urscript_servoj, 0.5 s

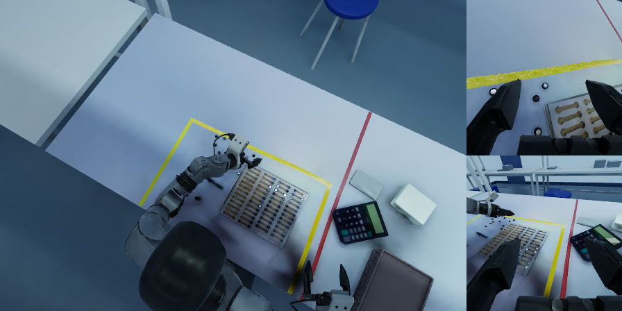R joints 15 -16 -71 -39 24 49 81, 168 -276 197, 88 40 -25, 39 -92 -7, 80. L joints -39 21 -12 8 -51 51 17, 393 55 47, 71 -37 -59, -21 -92 32, 80. Camera 104 -38 964, 26 15 -95, 50 -87 0
servoj([0.2612, -0.2737, -1.2432, -0.6793, 0.4221, 0.8502, 1.4071]) # right
rq_move(0) # right
servoj([-0.6786, 0.3609, -0.2102, 0.1476, -0.8891, 0.8861, 0.2954]) # left
rq_move(0) # left

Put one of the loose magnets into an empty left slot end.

servoj([-0.8575, 0.3582, -0.4626, 0.2805, -0.9657, 0.9208, 0.5863]) # left
